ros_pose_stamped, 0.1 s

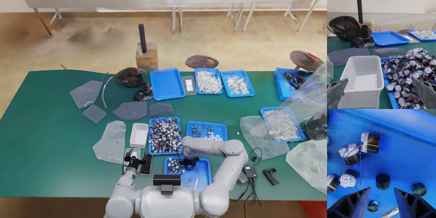R 269 -164 33, -36 -10 -93, 27 -96 0, 29. L 350 189 187, 95 -16 -26, -16 -99 2, 83. Camera -105 2 1368, 56 2 -83, 1 -100 -1
right_pose: {position: {x: 0.2692, y: -0.1643, z: 0.0331}, orientation: {x: 0.972, y: 0.135, z: -0.188, w: 0.027}}
right_gripper: {position: 0.0295}
left_pose: {position: {x: 0.3505, y: 0.1889, z: 0.1871}, orientation: {x: 0.792, y: -0.059, z: 0.604, w: 0.057}}
left_gripper: {position: 0.0826}

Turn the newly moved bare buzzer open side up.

right_pose: {position: {x: 0.2670, y: -0.1667, z: 0.0406}, orientation: {x: 0.989, y: 0.138, z: -0.045, w: 0.006}}
right_gripper: {position: 0.0293}
